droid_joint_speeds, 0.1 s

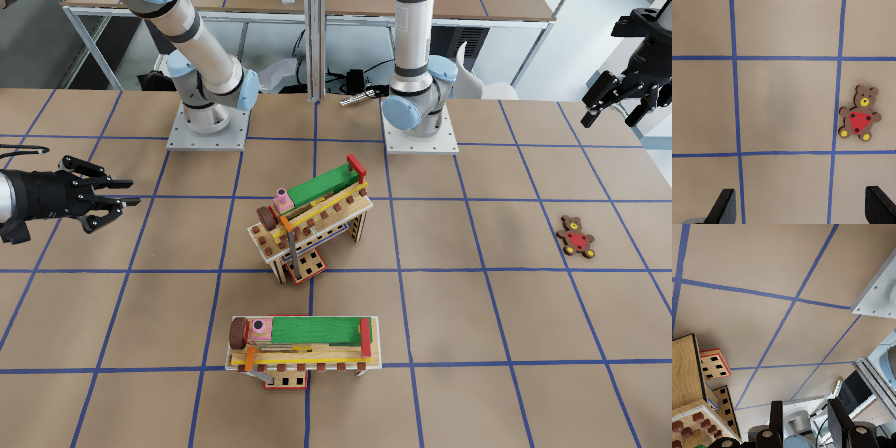R joints 70 -65 66 -48 -75 44, 513 -345 301, -54 47 -70, -83 -44 35, 34. L joints -41 -76 -97 -89 86 -132, 396 588 389, 13 4 -99, -2 100 4, 86. Camera 869 24 809, -50 5 -87, 2 100 4

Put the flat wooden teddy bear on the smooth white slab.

[0.00, 0.00, 0.00, 0.00, 0.00, 0.00, 0.62, 0.11, -0.08, 0.03, -0.01, -0.05, 0.16, 0.03]
